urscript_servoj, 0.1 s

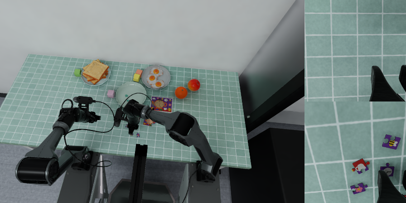R joints 63 124 -90 0 61 -22, 192 73 24, 0 0 -100, 100 -9 0, 25. L joints 3 59 -23 -5 39 7, 194 300 81, 34 0 -94, -1 -100 0, 27. Camera -153 -37 979, 46 3 -89, 9 -100 2
servoj([1.0951, 2.1714, -1.5684, -0.0076, 1.0602, -0.3803]) # right
rq_move(191) # right
servoj([0.0451, 1.0368, -0.4080, -0.0952, 0.6734, 0.1273]) # left
rq_move(185) # left

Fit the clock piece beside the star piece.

servoj([1.0999, 2.1658, -1.5308, -0.0071, 1.0217, -0.3753]) # right
rq_move(192) # right
rq_move(183) # left
